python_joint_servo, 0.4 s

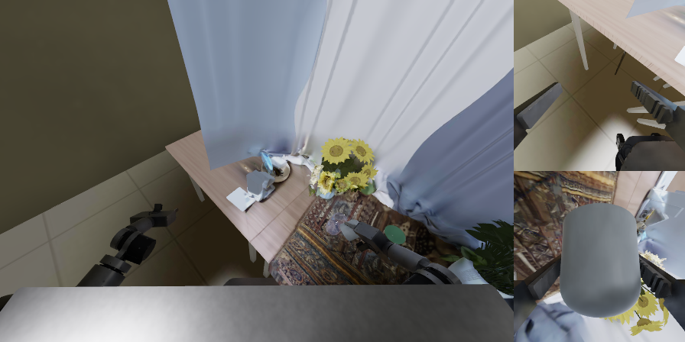R joints 77 -77 66 109 -4 -47 71, 364 -390 184, 70 21 -69, 39 69 60, 68. L joints -79 -91 106 -97 22 43 -26, 493 425 113, 72 0 -70, 2 -100 2, 78. Torso joints 64. Base. Camera 81 1 870, 66 -1 -75, -1 -100 0
right.servo_j([1.347, -1.349, 1.148, 1.906, -0.075, -0.815, 1.231])
right.gripper.move(0.068)
left.servo_j([-1.372, -1.595, 1.856, -1.686, 0.376, 0.745, -0.451])
left.gripper.move(0.078)
torso.move(0.064)
base.move(0.000, 0.000, 0.000)

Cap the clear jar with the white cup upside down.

right.servo_j([1.477, -1.361, 0.997, 1.809, -0.425, -0.837, 0.980])
right.gripper.move(0.027)
left.gripper.move(0.077)
